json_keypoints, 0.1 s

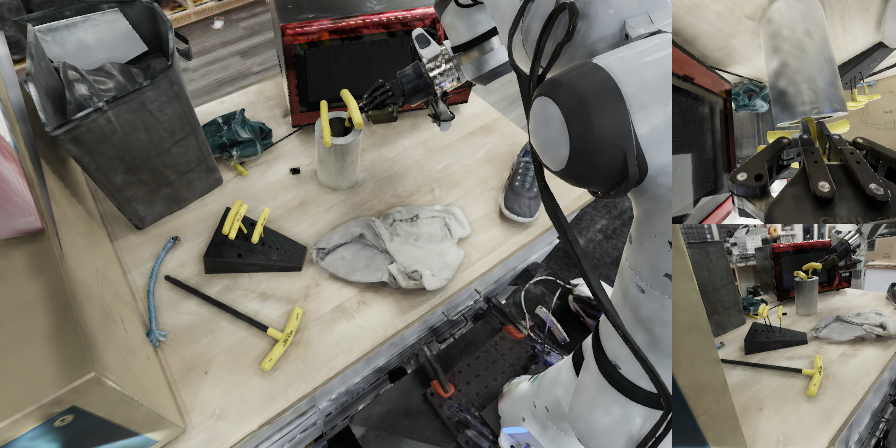R 635 -26 169, 35 80 -49, -86 48 17, 15. Camera 110 383 760, 46 -31 -83, -57 -82 0
{"arm": {"points": [592.2, -121.8, 228.0, 649.9, -34.6, 166.5, 619.5, -17.5, 172.4]}}

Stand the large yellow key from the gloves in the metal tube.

{"arm": {"points": [592.7, -121.8, 228.0, 643.8, -31.0, 167.7, 626.5, -21.2, 171.1]}}
